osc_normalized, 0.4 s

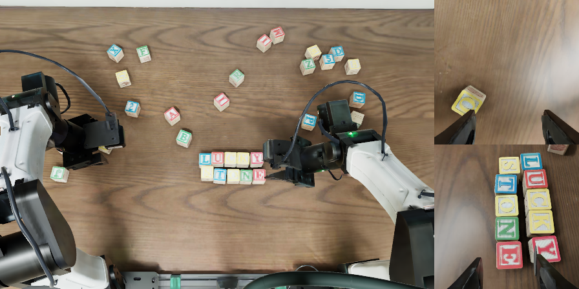R 254 -96 96, 2 70 -72, 100 -1 1, 38. L 289 280 108, 5 -33 -94, -98 -18 1, 49. Camera 24 36 911, 33 -2 -94, 0 -100 2

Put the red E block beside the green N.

[0.084, -0.320, 0.016, -0.247, 0.055, -0.020, 0.07, 0.000, 0.000, 0.000, 0.000, 0.000, 0.000, -0.03]
